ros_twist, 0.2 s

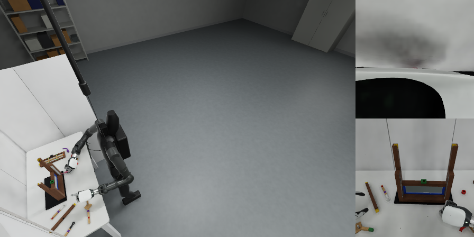R 481 -116 21, 69 1 -73, -1 100 1, 14, tips -57 135 171, -53 172 165, -41 122 106, -58 127 97, -85 124 93. L 403 265 170, 66 -61 -44, 69 25 68, 51, tips -5 116 188, -5 188 182, 5 124 115, 24 130 113, 45 130 116. Camera -29 1224 1692, -37 -59 -72, -84 53 0

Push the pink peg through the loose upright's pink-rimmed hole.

right_twist: {linear: {x: -0.003, y: 0.001, z: -0.006}, angular: {x: 0.00, y: 0.03, z: 0.03}}
right_gripper: {position: 0.000}
right_thumb: {thumb_x: 0.000, thumb_y: 0.000, thumb_z: 0.000}
right_index: {index_x: 0.000, index_y: 0.000, index_z: 0.000}
right_middle: {middle_x: 0.000, middle_y: 0.000, middle_z: 0.000}
right_ring: {ring_x: 0.000, ring_y: 0.000, ring_z: 0.000}
right_little: {little_x: 0.000, little_y: 0.000, little_z: 0.000}
left_twist: {linear: {x: 0.000, y: 0.000, z: 0.000}, angular: {x: 0.00, y: 0.00, z: 0.00}}
left_gripper: {position: 0.050}
left_thumb: {thumb_x: 0.000, thumb_y: 0.000, thumb_z: 0.000}
left_index: {index_x: 0.000, index_y: 0.000, index_z: 0.000}
left_middle: {middle_x: 0.000, middle_y: 0.000, middle_z: 0.000}
left_ring: {ring_x: 0.000, ring_y: 0.000, ring_z: 0.000}
left_little: {little_x: 0.000, little_y: 0.000, little_z: 0.000}
